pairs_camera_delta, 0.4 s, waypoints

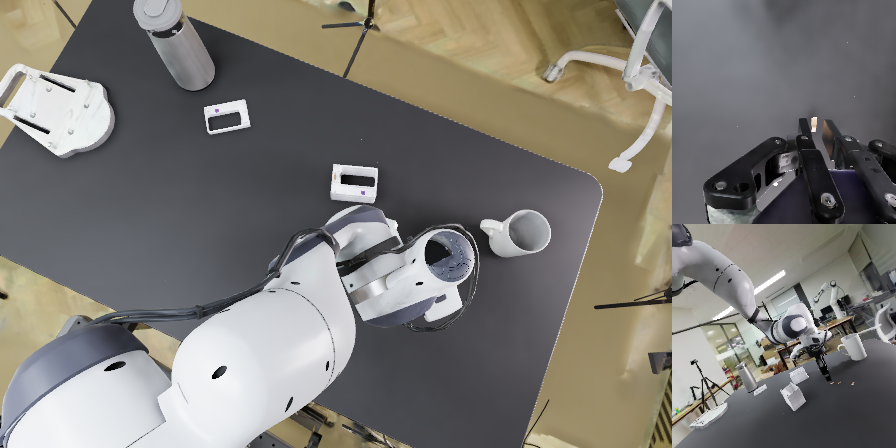R 138 103 924, -3 18 98, 37 -91 18, 19. Camera 964, 0 -20 -98

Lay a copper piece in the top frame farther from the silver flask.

position x=+9 y=+4 z=+19 rotation rx=-1.0 ry=+2.2 rz=+1.9 grip=+1
